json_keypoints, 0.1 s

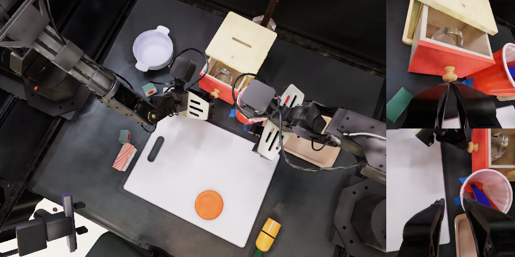R 74 -70 157, 9 49 -86, 100 -7 7, 25. L 120 46 64, 67 -43 -60, -11 -86 49, 2. Camera -118 -12 717, 21 10 -97, 42 -91 0
{"right": {"points": [63.6, -129.3, 260.8, 52.3, -68.6, 155.5, 96.7, -71.5, 158.5]}, "left": {"points": [38.8, 97.4, 136.1, 118.5, 36.3, 69.5, 120.9, 54.9, 58.8]}}

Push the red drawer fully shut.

{"right": {"points": [30.7, -160.2, 256.4, 15.1, -88.9, 158.4, 60.7, -89.2, 161.7]}, "left": {"points": [65.8, 92.7, 138.5, 146.2, 31.9, 72.6, 148.5, 50.5, 61.7]}}
